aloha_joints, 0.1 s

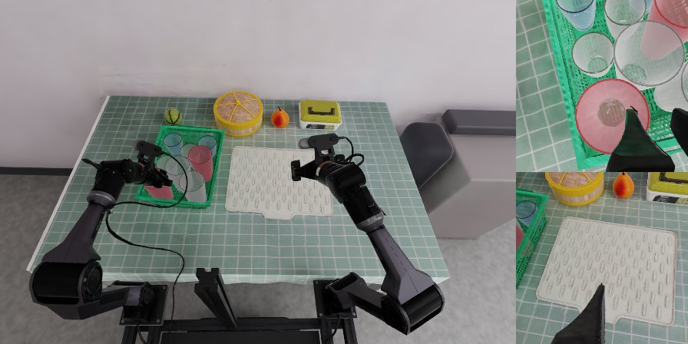R joints 26 67 -74 -10 59 21, 299 -205 300, 70 11 -70, 16 -99 0, 96. L joints -2 76 -61 -7 48 20, 336 259 183, 49 -13 -86, -35 -93 -6, 35. Camera -147 -25 926, 56 -4 -83, -3 -100 3
[-0.037, 1.320, -1.069, -0.120, 0.834, 0.356, 0.35, 0.445, 1.166, -1.294, -0.174, 1.036, 0.368, 0.96]

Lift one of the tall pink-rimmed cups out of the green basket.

[-0.043, 1.330, -1.050, -0.118, 0.804, 0.353, 0.34, 0.445, 1.166, -1.294, -0.175, 1.036, 0.368, 0.95]
